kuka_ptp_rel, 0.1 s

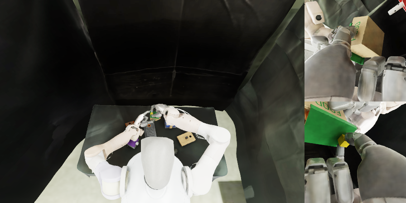R joints 99 -39 -13 98 -58 -2 -28, 505 19 255, 0 57 -82, -100 1 0, 13, tips -41 -86 195, -40 -106 195, -22 -78 97, -3 -80 91, 16 -85 80. L joints 52 -40 13 87 -49 -30 21, 502 10 202, 20 -98 -8, 98 20 0, 52, tips -50 67 198, -49 132 199, -25 78 97, -3 80 93, 15 86 83. Camera -113 10 1352, 56 0 -83, 0 -100 -1

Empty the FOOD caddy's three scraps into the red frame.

R: PTP_REL {A1 0.18, A2 0.22, A3 -0.10, A4 -0.04, A5 0.18, A6 -0.10, A7 -0.09}
R: GRIP(0.0)
L: PTP_REL {A1 0.00, A2 0.34, A3 -0.09, A4 -0.21, A5 -0.10, A6 -0.15, A7 -0.04}
L: GRIP(7.5)
